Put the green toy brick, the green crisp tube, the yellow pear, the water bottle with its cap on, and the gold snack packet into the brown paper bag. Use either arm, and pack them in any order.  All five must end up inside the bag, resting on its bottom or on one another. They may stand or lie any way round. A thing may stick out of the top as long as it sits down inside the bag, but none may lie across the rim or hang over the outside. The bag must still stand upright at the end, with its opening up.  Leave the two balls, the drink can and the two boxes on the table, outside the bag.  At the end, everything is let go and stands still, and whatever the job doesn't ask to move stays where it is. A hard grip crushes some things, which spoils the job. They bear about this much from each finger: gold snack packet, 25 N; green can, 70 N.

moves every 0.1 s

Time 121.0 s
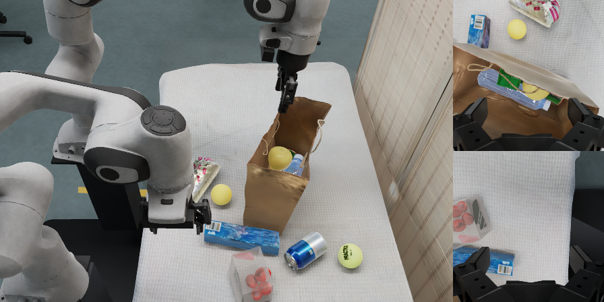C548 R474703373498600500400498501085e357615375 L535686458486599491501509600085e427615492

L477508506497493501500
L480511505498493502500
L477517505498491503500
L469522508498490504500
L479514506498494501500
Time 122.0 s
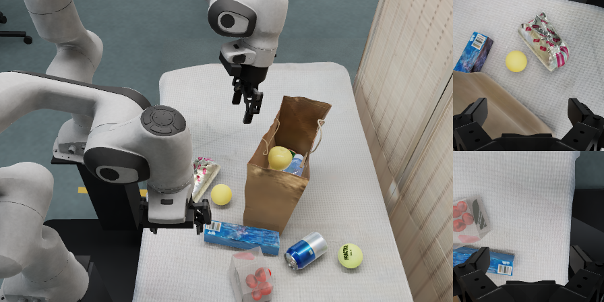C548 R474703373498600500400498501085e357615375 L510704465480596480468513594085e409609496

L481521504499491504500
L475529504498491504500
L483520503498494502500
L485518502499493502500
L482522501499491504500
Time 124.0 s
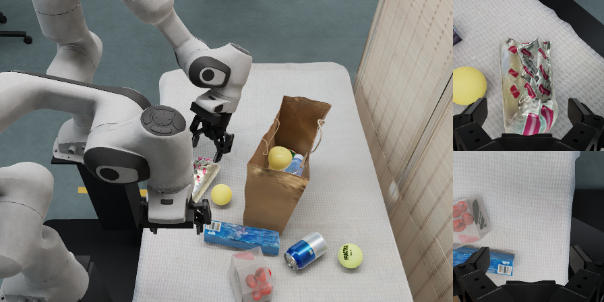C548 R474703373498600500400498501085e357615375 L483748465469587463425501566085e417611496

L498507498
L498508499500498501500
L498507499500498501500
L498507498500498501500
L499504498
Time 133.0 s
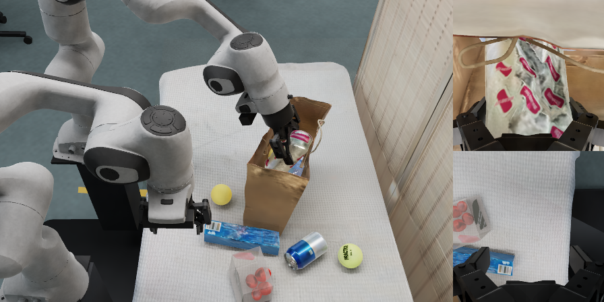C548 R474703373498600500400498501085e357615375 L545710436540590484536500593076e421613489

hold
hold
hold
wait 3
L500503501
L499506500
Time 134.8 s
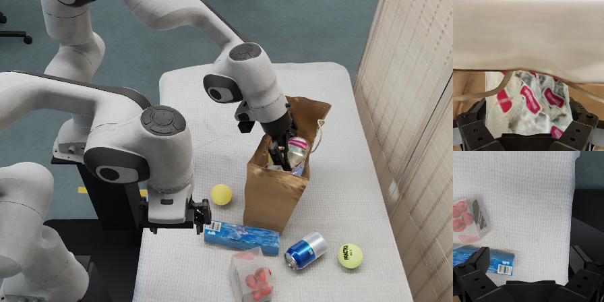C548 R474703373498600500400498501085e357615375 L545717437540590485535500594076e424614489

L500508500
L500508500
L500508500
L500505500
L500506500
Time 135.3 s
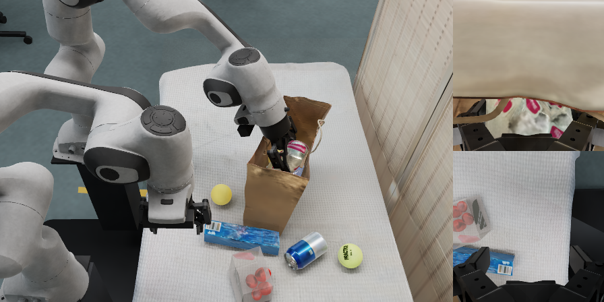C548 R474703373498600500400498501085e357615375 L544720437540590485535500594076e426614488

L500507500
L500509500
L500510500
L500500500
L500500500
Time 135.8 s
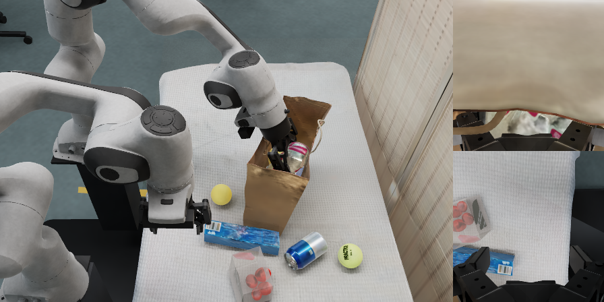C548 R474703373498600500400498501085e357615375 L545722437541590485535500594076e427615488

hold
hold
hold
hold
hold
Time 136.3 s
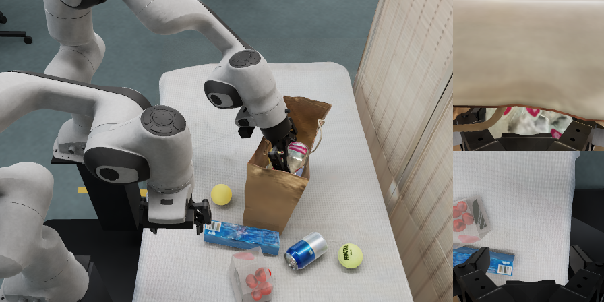C548 R474703373498600500400498501085e357615375 L545721437541590485535500594076e427615488

hold
hold
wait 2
L500500500500500499509
L500500500500500499509
L500500501500500500506
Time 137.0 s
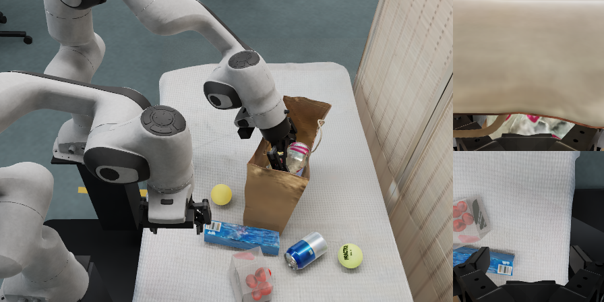C548 R474703373498600500400498501085e357615375 L545722437541590485535500594085e427615488

L500498501
L498487501
L496477501
L493463502
L493458503
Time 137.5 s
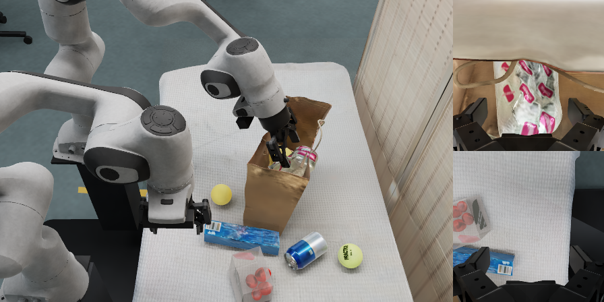C548 R474703373498600500400498501085e357615375 L544713437541590485535500594085e421613489

L494460503
L494465503
L491468504
L487466505
L475469510
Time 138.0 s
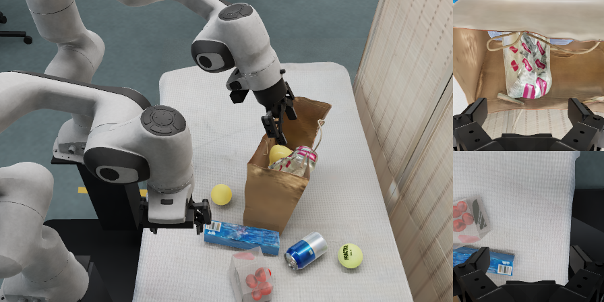C548 R474703373498600500400498501085e357615375 L539692439541590485535500594085e407609492

L466474514
L464480514
L469480513
L484490506
L495498502
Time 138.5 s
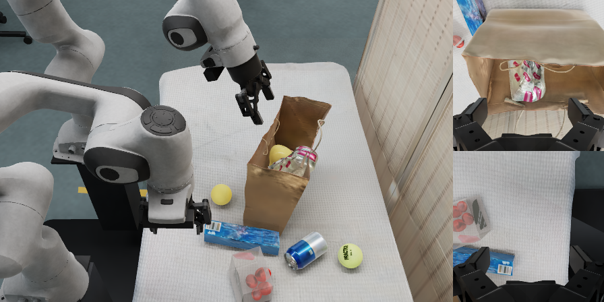C548 R474703373498600500400498501085e357615375 L525682444541590485535500594085e391607496

L501504499
hold
hold
hold
hold
hold
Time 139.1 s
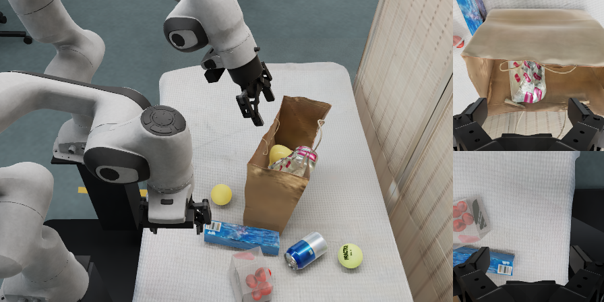C548 R474703373498600500400498501085e357615375 L525683444541590485535500594085e391607495

hold
hold
hold
hold
hold
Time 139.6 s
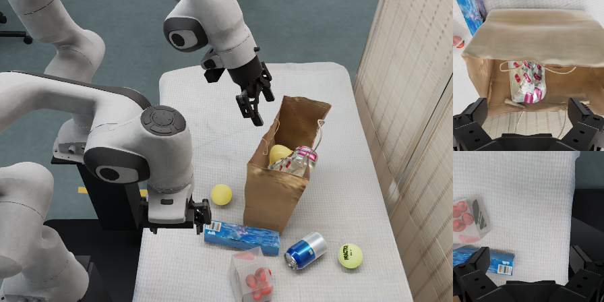C548 R474703373498600500400498501085e357615375 L525683444541590485535500594085e391607496

hold
hold
hold
hold
hold
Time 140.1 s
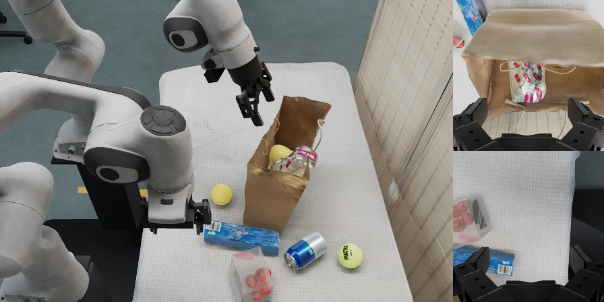C548 R474703373498600500400498501085e357615375 L525683444541590485535500594085e391607496

done
